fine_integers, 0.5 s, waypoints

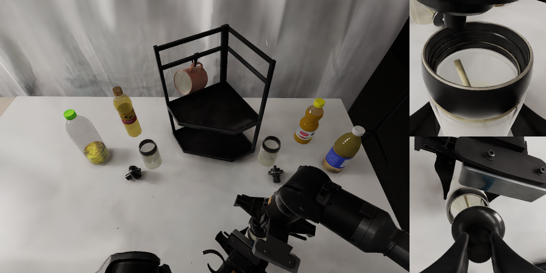R 179 -110 171, 10 11 -99, 32 94 13, 22. L 177 -111 40, 72 -57 -41, -62 -78 0, 62. Camera 2 1 717, 62 5 -79, 5 -100 -3
17947,-11015,17076,4991,30132,1867,2156,17679,-11147,4049,22410,-7843,14560,6224

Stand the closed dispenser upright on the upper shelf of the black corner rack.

17605,-11329,16934,4940,30326,1662,1788,17690,-11132,4048,22418,-7832,14563,2164
